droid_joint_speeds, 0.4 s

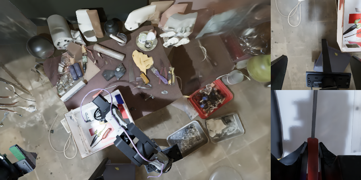R joints 25 124 70 -20 -18 -60, 358 -23 26, 10 39 -91, 100 -5 8, 14. L joints 12 85 111 -87 4 10, 275 271 405, 48 3 -87, 2 -100 -2, 87. Camera 267 -167 990, 16 -6 -99, -37 -93 0

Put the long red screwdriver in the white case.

[0.00, 0.00, 0.00, 0.00, 0.00, 0.00, 1.00, 0.00, 0.00, 0.00, 0.00, 0.00, 0.00, 0.00]
